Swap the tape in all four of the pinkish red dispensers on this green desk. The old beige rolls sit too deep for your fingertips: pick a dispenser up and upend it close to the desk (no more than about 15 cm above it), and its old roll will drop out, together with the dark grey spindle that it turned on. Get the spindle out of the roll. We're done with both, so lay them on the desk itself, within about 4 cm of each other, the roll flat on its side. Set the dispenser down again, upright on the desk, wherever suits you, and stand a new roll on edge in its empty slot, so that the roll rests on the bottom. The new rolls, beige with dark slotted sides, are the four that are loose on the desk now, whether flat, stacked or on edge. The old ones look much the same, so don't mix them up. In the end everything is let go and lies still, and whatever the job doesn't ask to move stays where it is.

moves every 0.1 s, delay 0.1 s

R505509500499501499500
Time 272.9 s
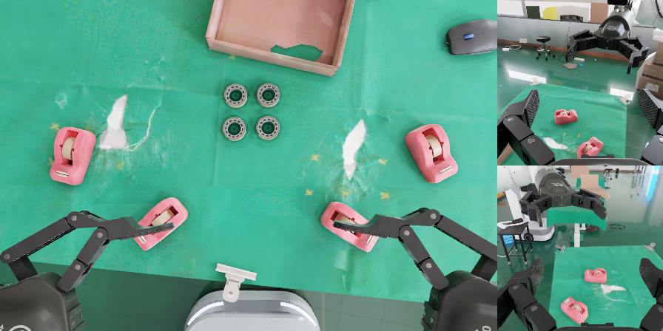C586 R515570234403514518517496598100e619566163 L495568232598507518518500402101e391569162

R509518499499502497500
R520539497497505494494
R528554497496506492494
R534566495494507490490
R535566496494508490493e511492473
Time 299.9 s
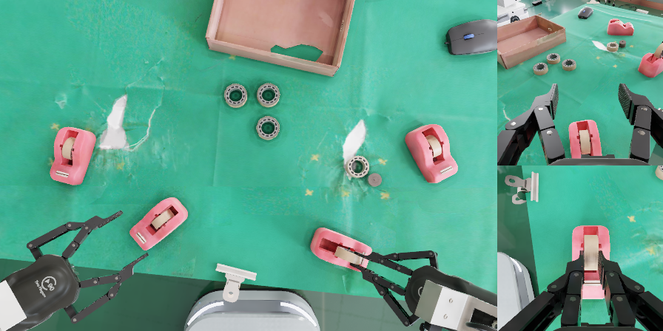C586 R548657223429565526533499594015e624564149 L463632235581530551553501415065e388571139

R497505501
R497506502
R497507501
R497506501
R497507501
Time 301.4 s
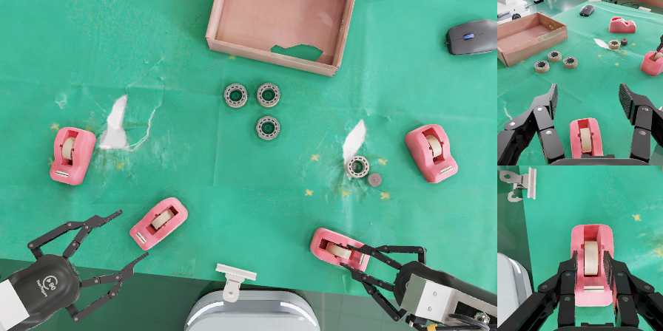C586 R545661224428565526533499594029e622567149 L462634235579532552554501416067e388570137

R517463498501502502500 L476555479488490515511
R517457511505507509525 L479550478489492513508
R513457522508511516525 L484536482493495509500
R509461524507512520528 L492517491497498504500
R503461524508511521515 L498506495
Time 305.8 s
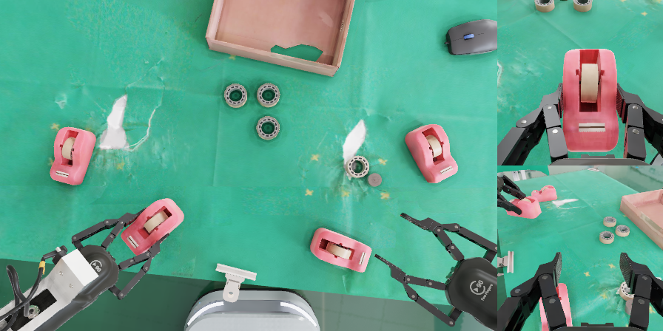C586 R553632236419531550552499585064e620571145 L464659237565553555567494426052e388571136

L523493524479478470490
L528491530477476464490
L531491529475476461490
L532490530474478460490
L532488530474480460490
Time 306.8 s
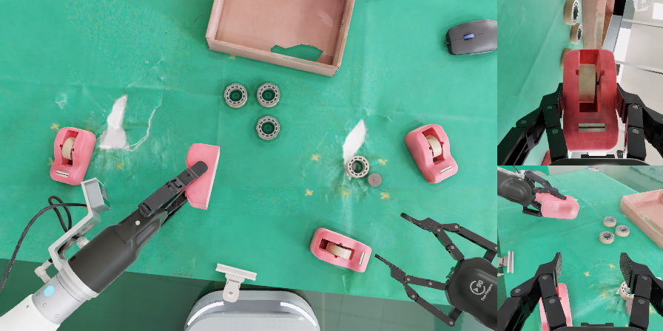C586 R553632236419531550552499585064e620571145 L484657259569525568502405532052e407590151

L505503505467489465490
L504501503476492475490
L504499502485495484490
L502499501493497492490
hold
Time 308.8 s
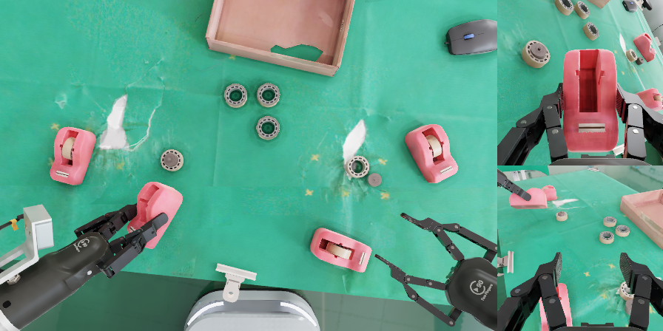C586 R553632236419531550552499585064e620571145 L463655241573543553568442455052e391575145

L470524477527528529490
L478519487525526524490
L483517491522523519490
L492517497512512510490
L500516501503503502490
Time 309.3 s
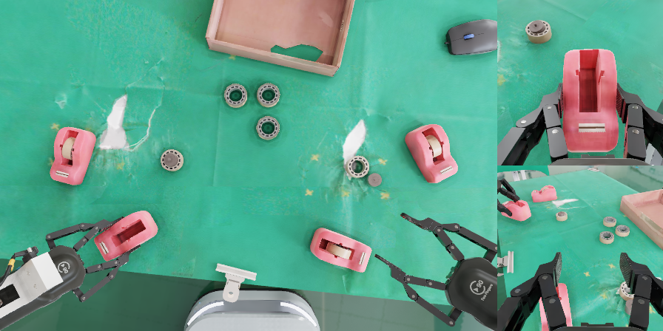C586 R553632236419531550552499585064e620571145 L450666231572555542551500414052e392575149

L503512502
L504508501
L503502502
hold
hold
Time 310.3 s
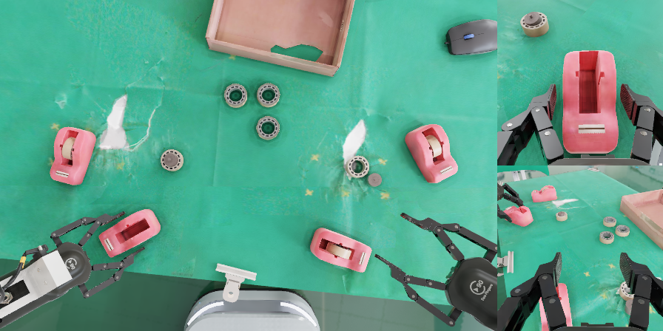C586 R553632236419531550552499585064e620571145 L451670232573555542549501413071e395577153

L491476497
L489464496499499502500
L499474520498495505494
L510491542497492507494
L521497556498491507491
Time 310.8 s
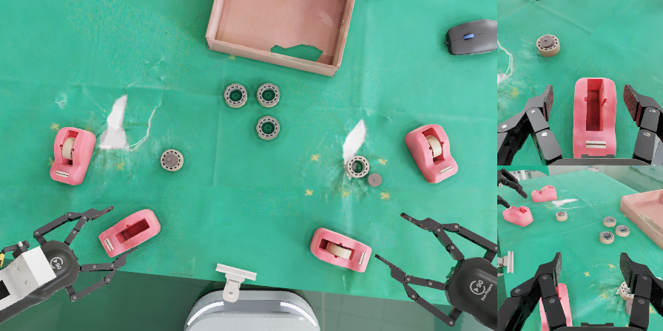C586 R553632236419531550552499585064e620571145 L452659237569558543554499416074e388569147

L523495562499491506494
L518493550501494505500
L514492537502497504500
L506496518
L502497508
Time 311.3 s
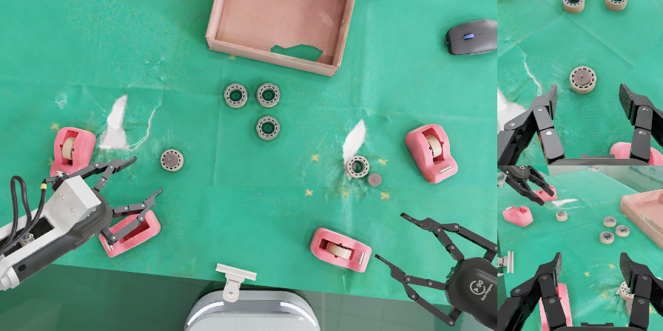C586 R553632236419531550552499585064e620571145 L460658258559564549564500423066e388567157

hold
hold
hold
L502506502
L504510504
L511520508500500499492
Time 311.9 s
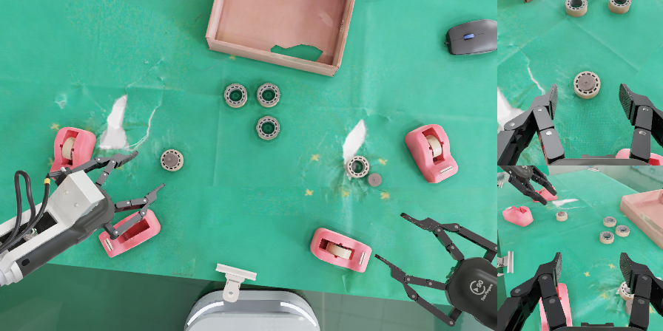C586 R553632236419531550552499585064e620571145 L461659259559564549564501423066e390568159

L515528512500500499492
L515520508500500499494
L516514506
L511516509
L509514507
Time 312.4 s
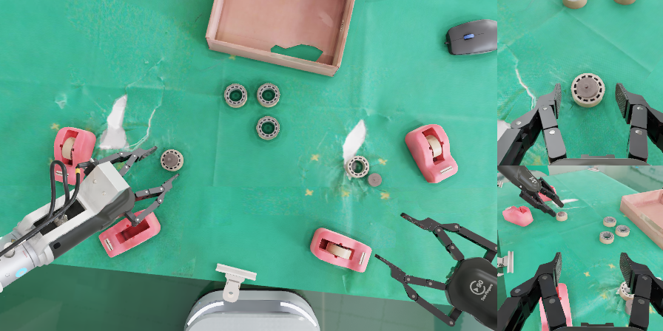C586 R553632236419531550552499585064e620571145 L465669263558564549563502423059e397576163

L509507505
L504502503500500499472
L501500502500499499472
L501499501500499499480
L500500500500500500492
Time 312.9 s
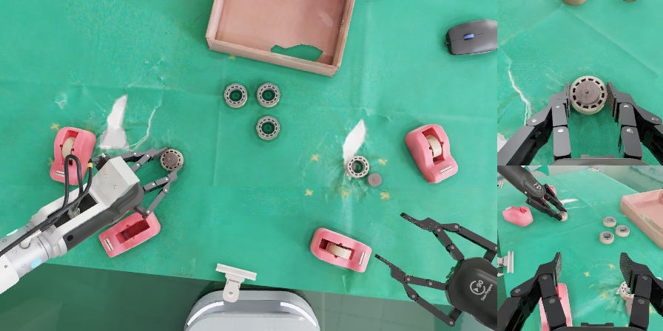C586 R553632236419531550552499585064e620571145 L468672265559564550564501423039e400579165

L501500500500500500492
L500500500500500500492
L500497500
L500494500
L499486500
L497480501
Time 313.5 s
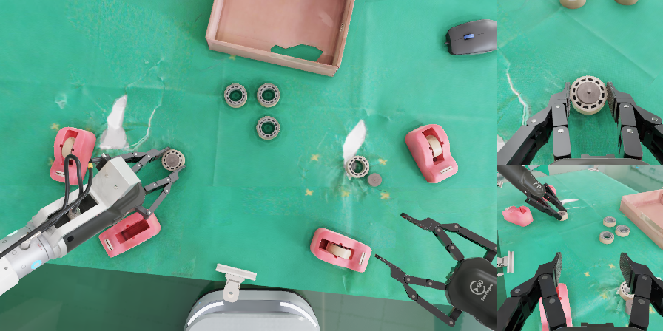C586 R553632236419531550552499585064e620571145 L469670264559564549564500423039e399578165

L502483507
L505489511
L510491511
L510492510
L508495508
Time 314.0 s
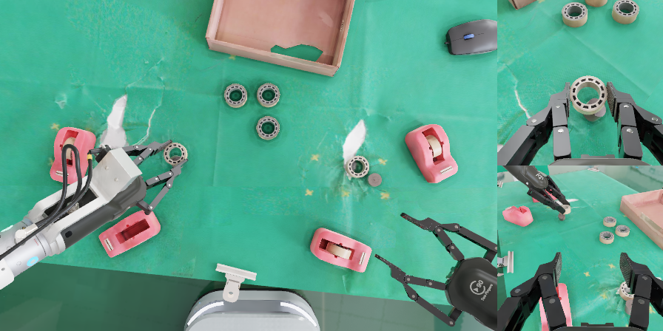C586 R553632236419531550552499585064e620571145 L471664267559564549564501423039e397574167

L507497507
L507498506
L506498506
L505499506
L504500506
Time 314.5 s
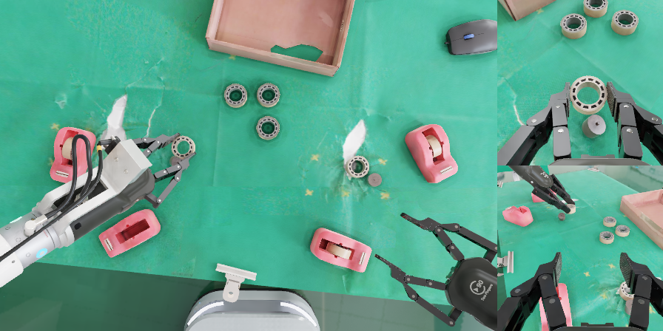C586 R553632236419531550552499585064e620571145 L475663270559564549564501423039e399574170

L502500504
hold
hold
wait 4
L504504499
L508508498
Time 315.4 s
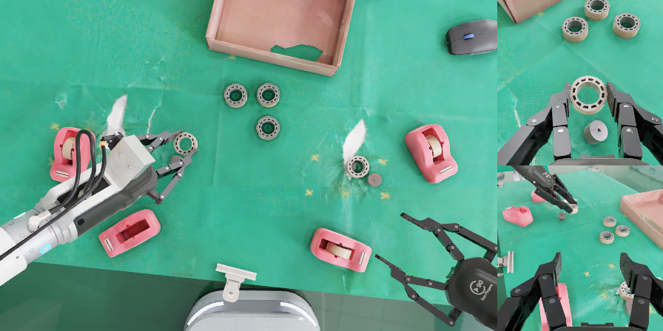C586 R553632236419531550552499585064e620571145 L476663272559564550564501423039e400575171

R495503505500501500500 L507516496
R490507510499503499500 L504522497
R478516521498506498500 L503519497
R471524529497508497500 L505512497
R464529535497509497500 L503505498499500499514
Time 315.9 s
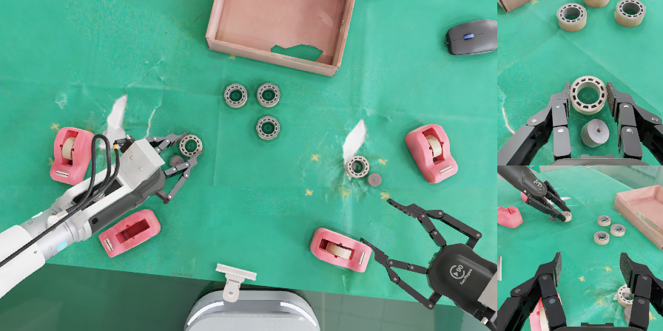C586 R548636243423534554557499582064e619573143 L477671271558564550564502423039e404579171

R461530537497509497500 L502502499499500499514
R459529539497509497500 L502500500500500499511
R459527542498510497500
R461524541499509497500 L501487499
R461522538499508497500 L500475499
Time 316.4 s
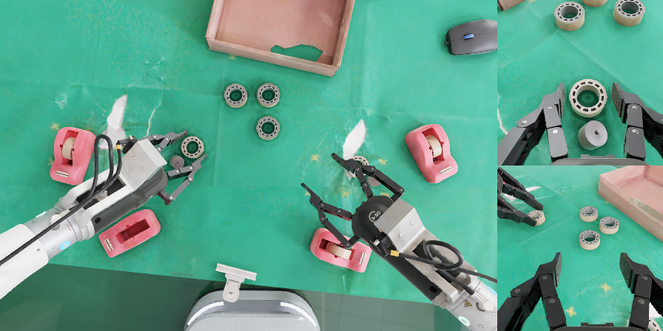C586 R530652262436542564570500571064e610583147 L478671271559564549564500423052e404579171

R472514529500506498500 L497467502
R480506519500504499500 L493467504
R491503509 L494480503
R496499504 L495492503
R500498502 L498500500
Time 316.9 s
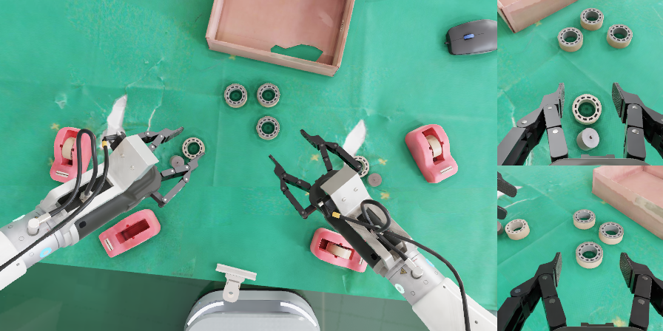C586 R520658271442545568576500565064e602588155 L478659271559564549564500423052e398572171

hold
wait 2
R497504503
R494509506 L500500500
R487518513500500500496
R481524519
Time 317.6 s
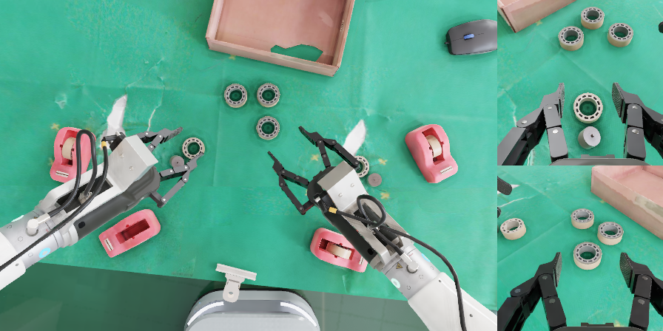C586 R519661274443545568576499565064e598590156 L478659271559564549564501423052e397572171

R479521518
R479515514
R485510509
R489506506
R494501504501500501471
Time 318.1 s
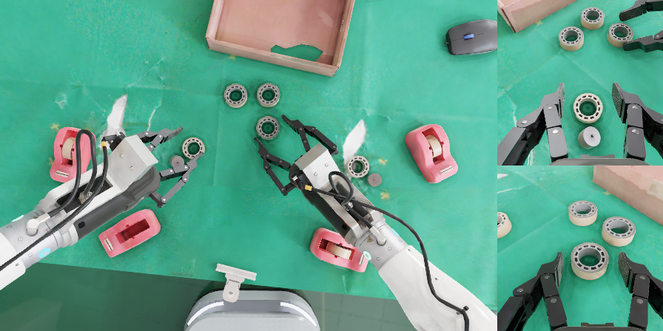C586 R512671280442545568576499565061e584595162 L478659271559564550564501423052e397572171

R498499502501500501471
R499499500500500501479
R500501500499500500491
R500501500500500500491
R501501500500500499491
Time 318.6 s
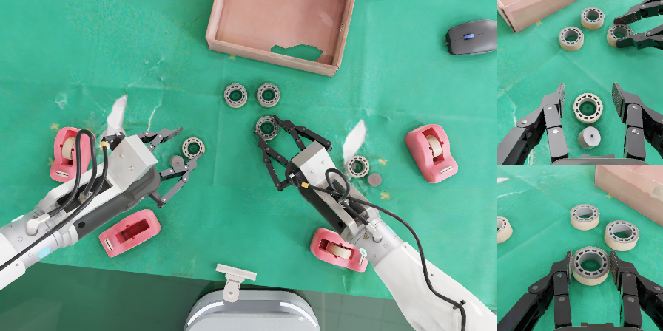C586 R511670281442544568576499565042e582596163 L478659271559564550564501423052e397572171

R500496499
R500490499
R498480493506494496490 L499493497500504500500
R492473485511488492490 L498485495500508501500
R482472472518479489490 L495465492500517501495
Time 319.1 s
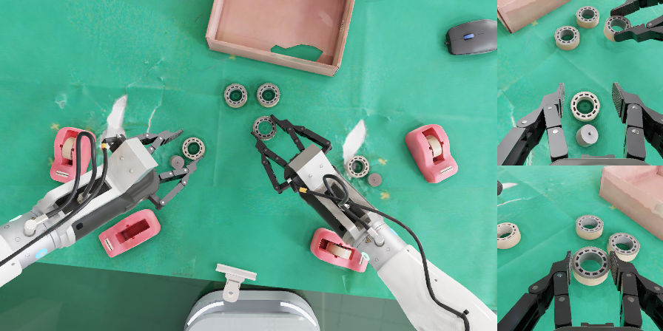C586 R509664279439542567572493569041e586595162 L478658269561564547560501420052e398570172

R477473463526473485490 L493449488501524501495
R474474459528473487490 L493436486501524498494
R471473458529473488490 L495435480502524496500
R470472460532474490490 L492440472501520495493
R469470460534475491490 L491443465500516495495
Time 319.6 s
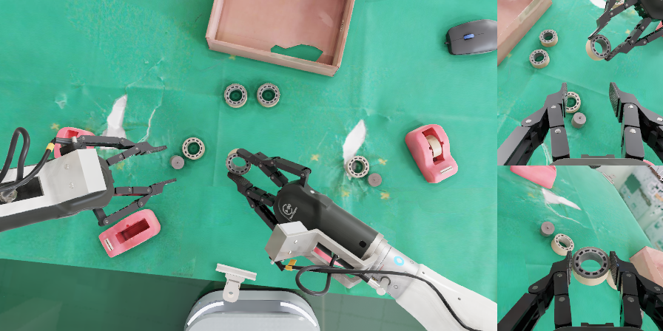C586 R496649260420530552527441576041e589594159 L473636258575563520525502403045e399558185

R469468461534477494490 L487451460500512496494
R469467461535478495490 L482456458499509496500
R470469464535481497490 L481484461498499492500
R470469465535482499490 L482508467497490488500
R477477474525487500490 L482526471495489490500
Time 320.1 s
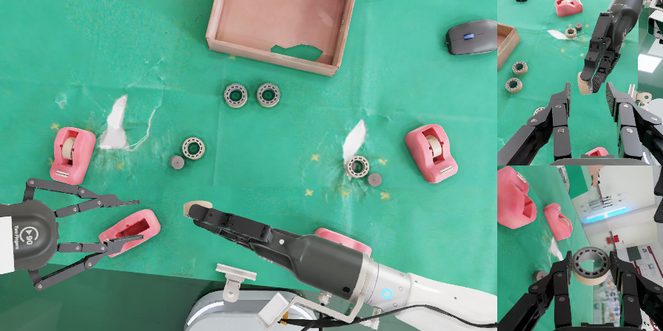C586 R481635238406513531496404526041e584595164 L469617240584553510512500401038e394550183

R484482484516492501490 L487526477494491493500
R493492494507496501490 L496513490497495496500
R497498498e501497505 L498506495
R499498501e504498501
R501499502
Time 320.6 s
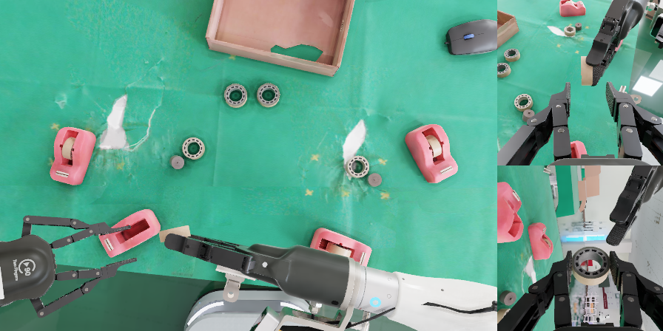C586 R476630231403506522495400506041e580593170 L464624232587546516521493403038e389557171

R502500503
hold
hold
hold
hold
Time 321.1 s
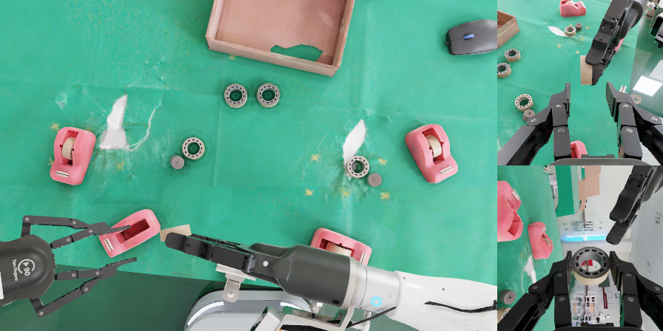C586 R476630231403506523495400506041e581593170 L464624232587546516521494403038e389558171

hold
L505503501
L510506502
L520512504500500500494
L528517505500501500494
L524514503
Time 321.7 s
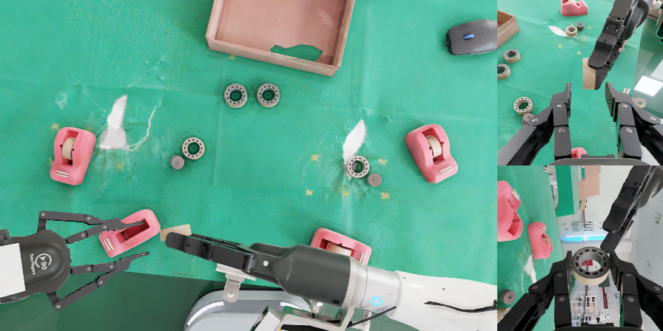C586 R476630231403506523495400506041e581593171 L469627234587547517522494403035e389559170

L516509501
Re505500497 L507505499499500500474
Re505500497 L503502498499500500474
L500501499500500500483
L499501500500500500493
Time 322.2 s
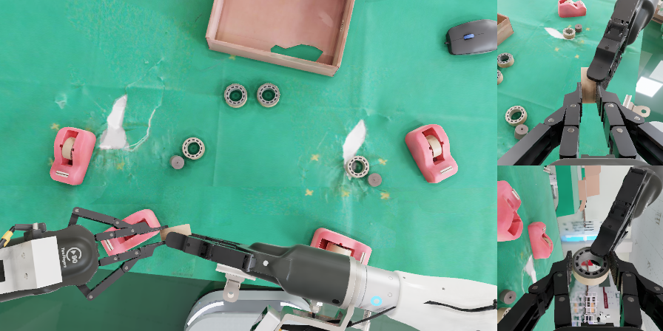C586 R476630231403506523495400506041e581593171 L475630235587546516521493402015e391562171

L499501500500500500493
L499501500500500500493
R500500500501501500515
R500500500500501500515
R500500500500500500512
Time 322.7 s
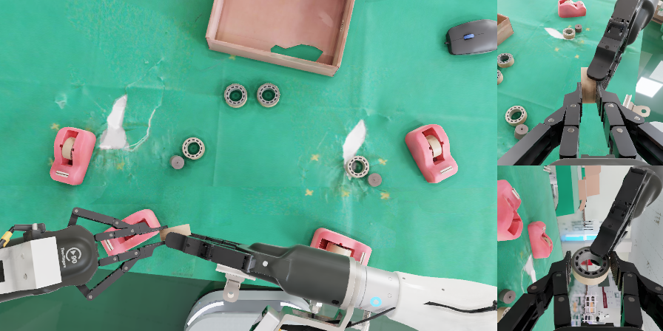C586 R476630231403506523495400506047e581593170 L475630235587546516521493402015e391562171

hold
R498499499
R498499498
hold
R506501498 L497498499
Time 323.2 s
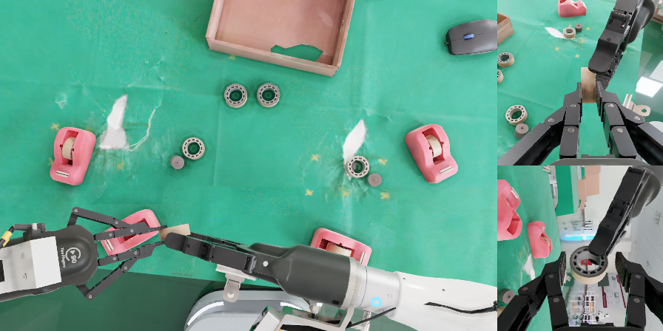C586 R476629231403506523495400506055e582593170 L475630235587546516521493402015e391561171

R513500497 L492496499
R531499497493502500500 L475508496499495506490e483485481
R546498497486505501500 L460522492499490511490e473478462
R561502500472510502505 L443537487498486516490
R567505502459513504505 L435548484497483518490
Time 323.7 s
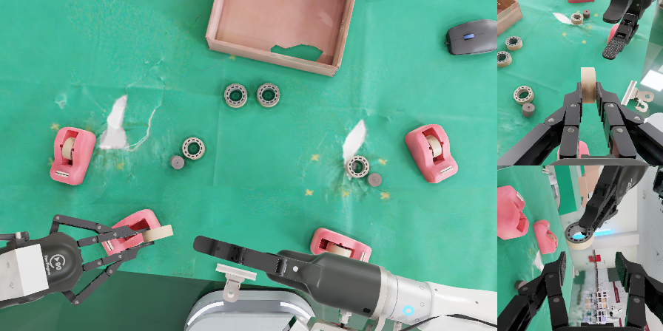C586 R488628230404508526498403523055e591591165 L465634233581554522529495405015e385556163

R571505504457515505506 L443547484497484517490
R571506504457517506500 L451545484497485515490
R570505502458518508505 L474530491499492508490
R570505501459519509500 L492519494499497503490
R567504502461519510500 L502507499
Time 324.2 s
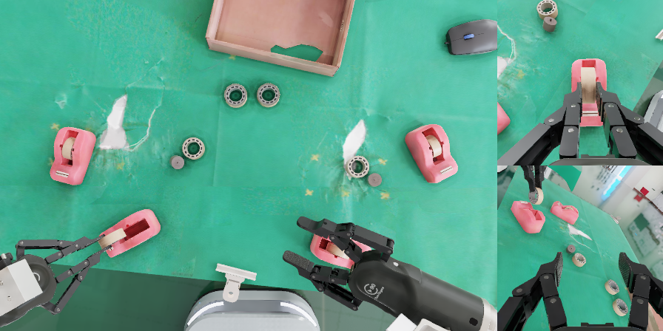C586 R521629234411521541526449582063e612580149 L445653229561570536549502413015e378547147

R564503502463519510500 L503502499
R547503501474515508500 L501501499
R532502501484510505500
R514501499492504502500
R506499500
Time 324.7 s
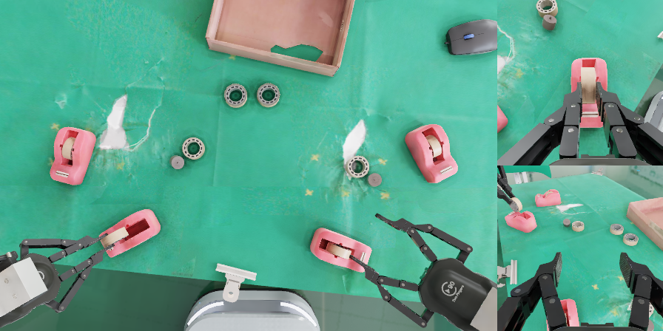C586 R545631236419531550552498585064e622569142 L445654229561570536549502413015e378548147

hold
hold
hold
L501502499
L501503499
L501504499
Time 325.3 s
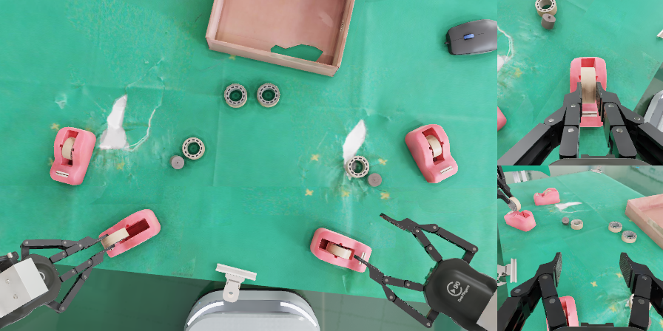C586 R546631236419532550552498585064e623567142 L445655228561570536549501413015e378548147

L501504501
L501503502
L501503502
L500503501
L500504501
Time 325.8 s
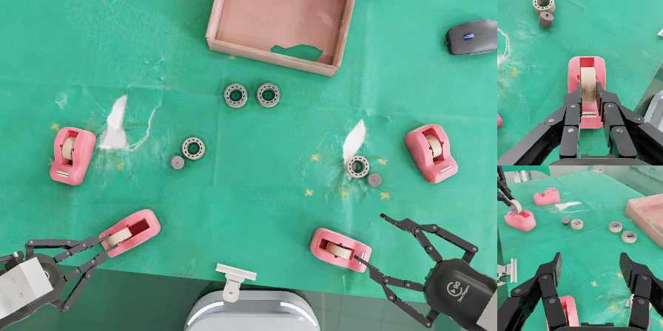C586 R546631236419532550552498585064e623567142 L446656228561570536549501413015e379549147

L502505502
L503506503
L503505502
L502505502
L502506502
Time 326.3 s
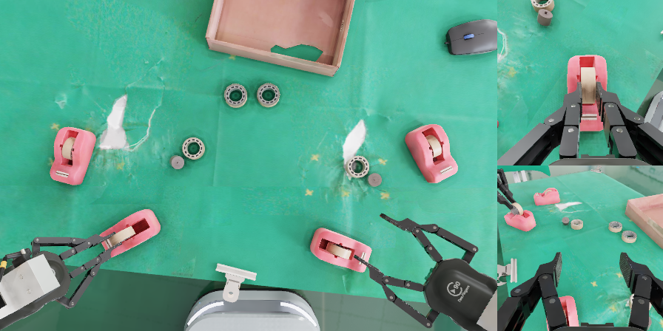C586 R546631236419532550552498585064e623567142 L447659229561570536549501413015e380551148

L502507502
L503507502
L503507502
L503507502
L501504501
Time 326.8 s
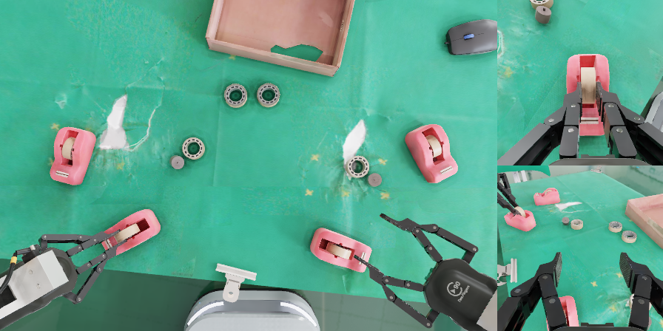C586 R546631236419532550552498585064e623567142 L448662230561570536549501413015e380554149

hold
hold
hold
L500500501500500500516
L500500500500500500516
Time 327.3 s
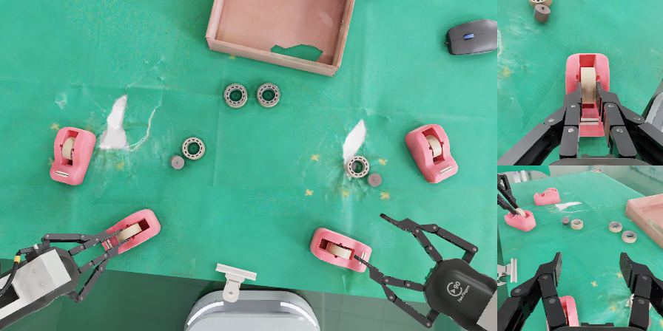C586 R546631236419532550552498585064e623567142 L448663230561570536549501413016e381554149

L498495499500500500513
L496490498
L488476499500498499505
L481464501501495499505
L469476518504484497525
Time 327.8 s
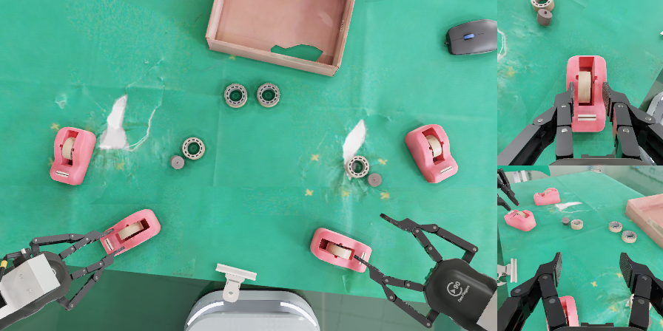C586 R546631236419532550552498585064e623567142 L446657229562570537551501414032e380551147

L461495530505474496523
L458509531504469493538
L463511527505469490526
L465513525505469489519
L468516522504470488506
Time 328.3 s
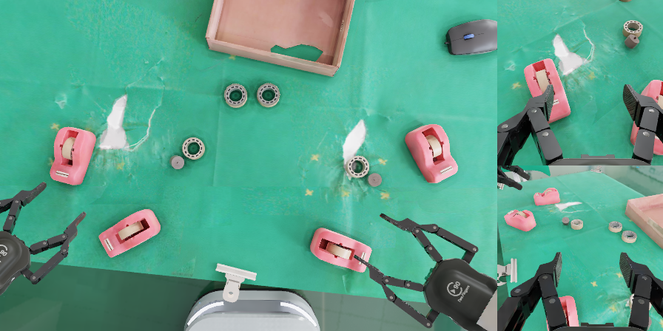C586 R546631236419532550552498585064e623567142 L426650248544556570583506444076e379552136

L480512514503479490500
L489508509503486493500
L495504505502493497500
L500503501500497498500
hold
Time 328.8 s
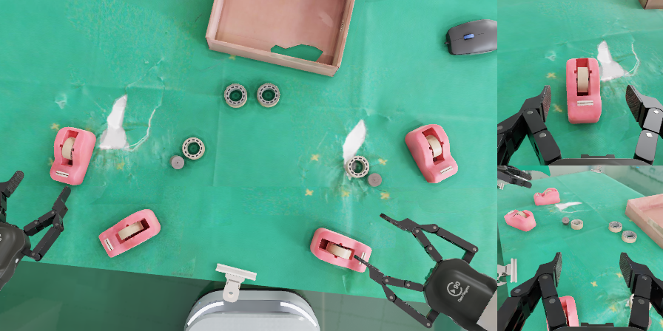C586 R546631236419532550552498585064e623567142 L418654255528548583595498469079e387567126

hold
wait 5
L500504504
L501509507499499501500
L503517516498497503493
L507523523497496504493
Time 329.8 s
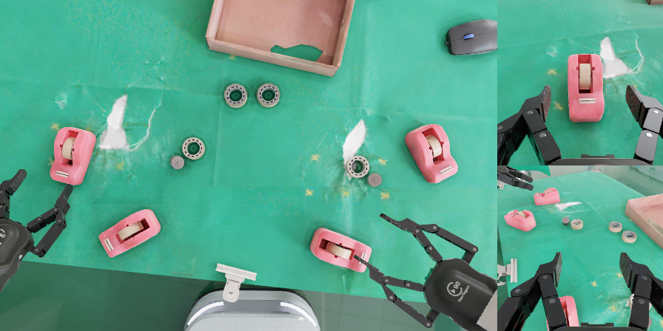C586 R546631236419532550552498585064e623567142 L417657256526550583596499470079e388569128

L507514517498498502494
L506510516
L504515516
L504518517
L507514517
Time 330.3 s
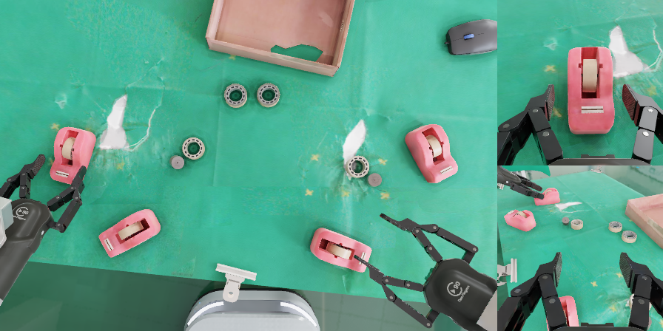C586 R546631236419532550552498585064e623567142 L419667263523553582596501473073e392576135

L505509513
L505505509
L503502505500499500463
L501502501500499501463
L501500500500500500473
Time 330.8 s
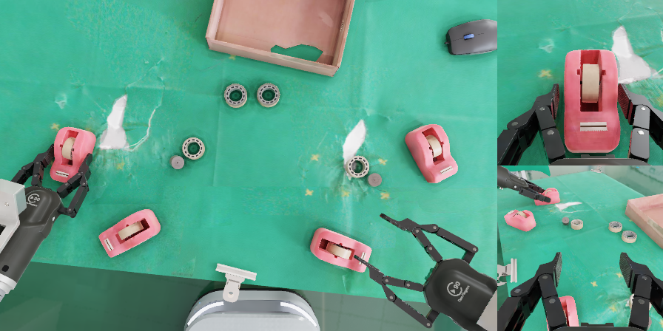C586 R546631236419532550552498585064e623567142 L420670268522553582596501474057e395580139

L501502499500500500484
L500501499500500500484
L500501499500500500484
L500496499
L500490499
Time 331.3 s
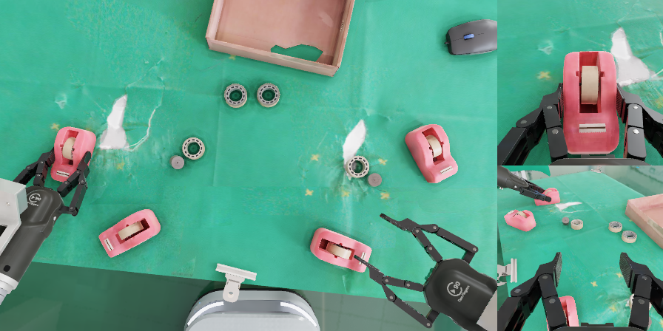C586 R546631236419532550552498585064e623567142 L421670268522552582596501474052e395580139

L500477500501501499490
L499467501
L497472501501501500490
L497480501
L497491500
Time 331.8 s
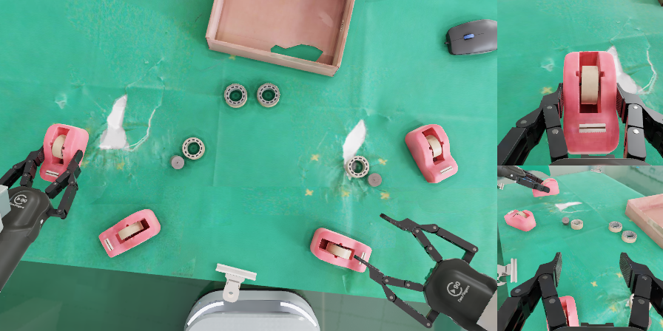C586 R546631236419532550552498585064e623567142 L421660268524552582596500472052e390574137

L499495501
hold
L500498501
L500498501
L500498501
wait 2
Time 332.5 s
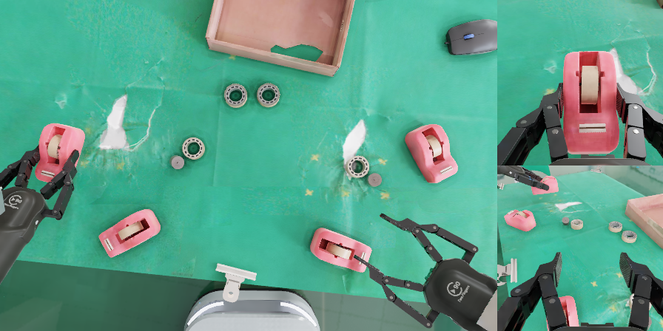C586 R546631236419532550552498585064e623567142 L421658268524552582596500472052e389573136

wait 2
L502499500500497494490
L503499500499493488490
L505499499498485474490
L508497498498479462490
L511498496497478456490
L512499496497479454490
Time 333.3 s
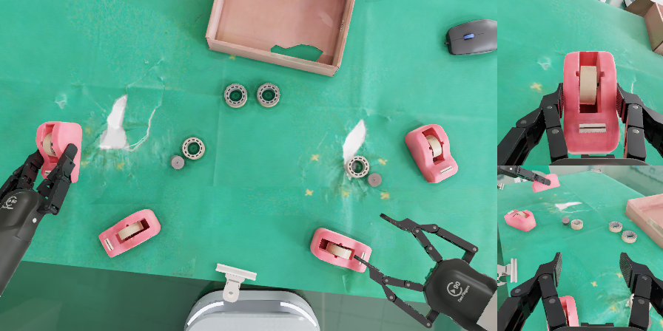C586 R546631236419532550552498585064e623567142 L422656268524543587591459495052e393577134

L511496498498481453490
L511495499498482453490
L511495500497484453490
L510495501496485451490
L507499501494486452490
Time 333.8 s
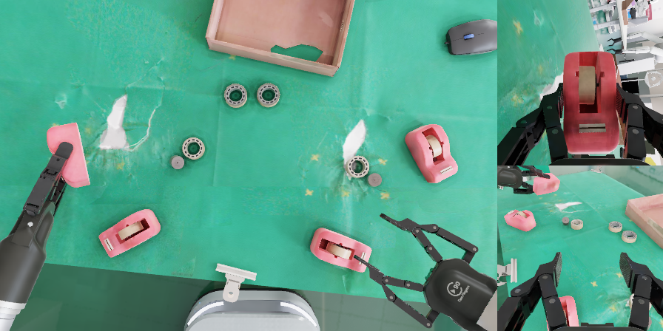C586 R546631236419532550552498585064e623567142 L426656266524527593523405522052e399584134

L506500503492487452490
L504503503491488453490
L502505503490489454490
L502504502492492467490
L502501503495495480490
